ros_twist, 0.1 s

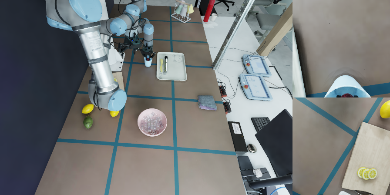R 236 -261 313, -17 1 -98, -85 -50 15, 87. L 367 -21 71, 0 0 -100, -98 20 0, 23. Camera 412 -1101 1013, -3 57 -82, 100 7 1

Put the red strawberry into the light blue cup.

right_twist: {linear: {x: 0.000, y: 0.000, z: 0.000}, angular: {x: 0.00, y: 0.00, z: 0.00}}
right_gripper: {position: 0.088}
left_twist: {linear: {x: 0.000, y: 0.000, z: 0.000}, angular: {x: 0.00, y: 0.00, z: 0.00}}
left_gripper: {position: 0.024}
